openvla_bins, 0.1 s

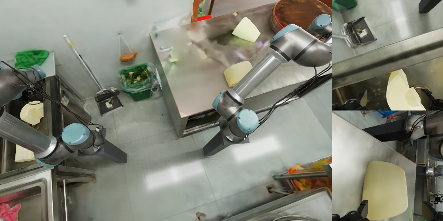R 710 -346 1181, -78 54 33, -46 -12 -88, 88. L -900 -104 1180, -8 33 94, -3 94 -33, 87. Camera 1331, -1 -38 -92

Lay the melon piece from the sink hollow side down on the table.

140 132 112 131 136 134 254 114 136 141 126 125 113 255
